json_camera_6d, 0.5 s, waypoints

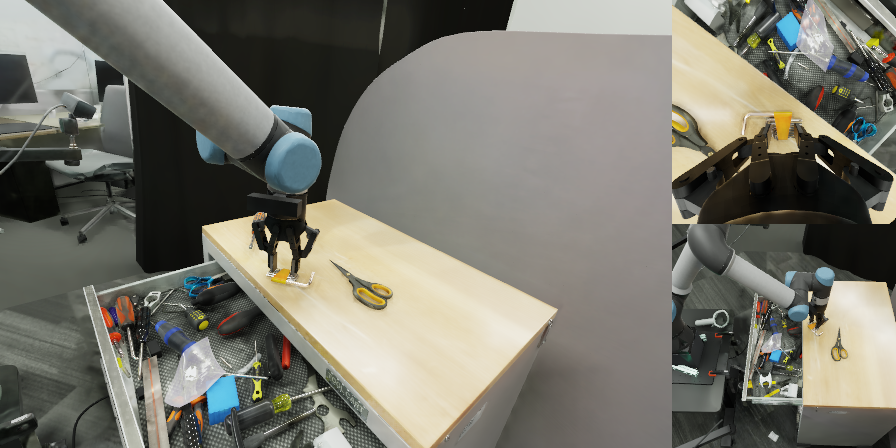R -106 82 675, -10 94 32, -98 -15 16, 36. Camera 390, 9 -91 -41
{"arm": {"position": [-0.106, 0.082, 0.675], "rotation": [-0.199, 0.301, -0.933, -0.975, -0.153, 0.158], "gripper": 0.036}}

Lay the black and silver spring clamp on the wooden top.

{"arm": {"position": [-0.103, 0.057, 0.639], "rotation": [-0.199, 0.299, -0.933, -0.975, -0.155, 0.158], "gripper": 0.043}}
